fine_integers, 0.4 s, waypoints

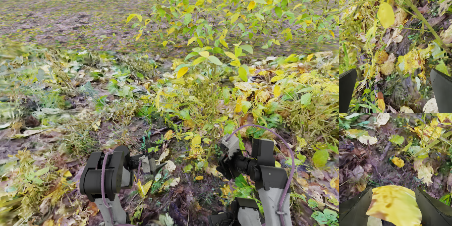R 167 -184 319, 70 46 -55, 59 -80 8, 51. L 287 41 261, 14 -99 1, -75 -11 -65, 86. Camera -197 80 987, 71 -10 -69, -14 -99 0
16712,-18416,31918,-24374,-8632,-13459,5059,28740,4075,26121,9234,-16832,18110,8597

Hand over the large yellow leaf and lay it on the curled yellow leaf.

21401,-12039,31842,-18237,-16066,-14768,4383,28741,4076,26124,9211,-16837,18126,8700
